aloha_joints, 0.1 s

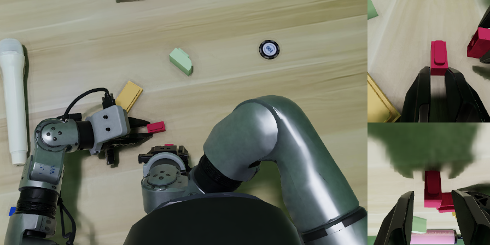R joints -109 -1 116 -18 -17 54 65, 208 42 29, 45 -5 -89, 7 100 -2, 37. L joints -27 39 -17 19 -11 -5 -71, 253 80 11, 9 -87 -49, -100 -10 0, 15. Camera 112 24 707, 21 -2 -98, -10 -99 0
[-0.468, 0.684, -0.302, 0.336, -0.199, -0.085, -1.233, 0.18, -1.894, -0.012, 2.027, -0.318, -0.297, 0.946, 1.134, 0.45]

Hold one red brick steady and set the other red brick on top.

[-0.479, 0.687, -0.306, 0.325, -0.196, -0.058, -1.232, 0.00, -1.877, -0.006, 2.036, -0.294, -0.297, 0.930, 1.121, 0.46]
